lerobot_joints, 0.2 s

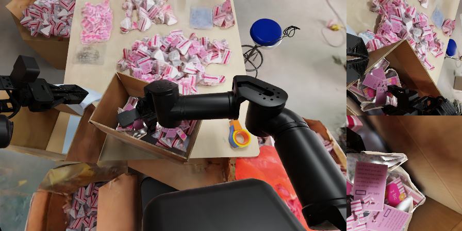R joints -70 -6 95 -85 -17 49 50, 372 135 237, -11 27 -96, 91 40 1, 47. L joints -13 63 3 -117 16 47 -73, 457 304 459, 30 -57 -76, -91 -40 -6, 0. Camera 164 31 1030, 30 -4 -95, -12 -99 0
{"right_j1.pos": -70.3, "right_j2.pos": -5.6, "right_j3.pos": 95.1, "right_j4.pos": -84.9, "right_j5.pos": -16.7, "right_j6.pos": 48.8, "right_j7.pos": 50.5, "right_grip.pos": 50, "left_j1.pos": -12.9, "left_j2.pos": 62.6, "left_j3.pos": 2.9, "left_j4.pos": -116.6, "left_j5.pos": 15.5, "left_j6.pos": 47.4, "left_j7.pos": -73.5, "left_grip.pos": 0}

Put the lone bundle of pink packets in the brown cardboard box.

{"right_j1.pos": -69.8, "right_j2.pos": -5.4, "right_j3.pos": 95.5, "right_j4.pos": -83.9, "right_j5.pos": -16.4, "right_j6.pos": 48.0, "right_j7.pos": 50.3, "right_grip.pos": 6, "left_j1.pos": -16.9, "left_j2.pos": 62.7, "left_j3.pos": -1.3, "left_j4.pos": -114.5, "left_j5.pos": 14.7, "left_j6.pos": 46.3, "left_j7.pos": -74.8, "left_grip.pos": 0}
